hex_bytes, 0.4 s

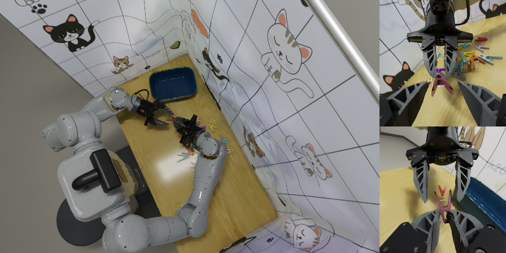R -65 1200 291, -69 43 58, 46 -36 81, 14. L -101 1192 301, 86 41 -30, -46 37 -81, 47. Camera 1298, 0 98 21, 100 0 0

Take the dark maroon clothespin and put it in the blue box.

800800800800800800E348018008017FD8097FF917
